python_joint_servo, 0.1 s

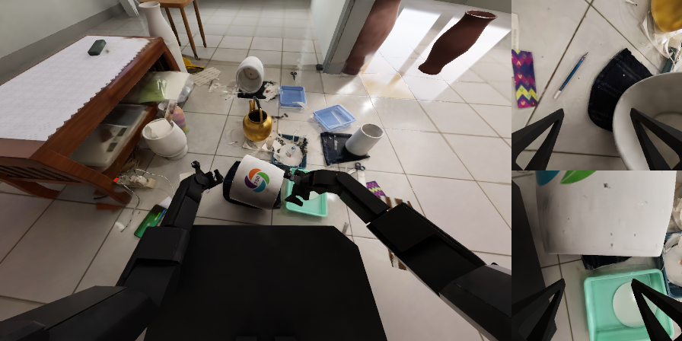R joints -15 29 37 -81 -21 44 44, 467 -125 174, 16 48 -87, 95 -32 0, 99. L joints 5 -11 -4 72 38 14 -49, 529 240 119, 45 -21 -87, 32 -87 38, 99. Torso joints 327. Base. Camera 218 27 772, 50 0 -86, 1 -100 0
right.servo_j([-0.263, 0.498, 0.638, -1.410, -0.373, 0.761, 0.768])
right.gripper.move(0.099)
left.servo_j([0.095, -0.188, -0.072, 1.260, 0.669, 0.236, -0.861])
left.gripper.move(0.099)
torso.move(0.327)
base.move(0.000, 0.000, 0.000)

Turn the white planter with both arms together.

right.gripper.move(0.100)
left.servo_j([0.077, -0.131, -0.032, 1.343, 0.680, 0.358, -0.910])
left.gripper.move(0.100)
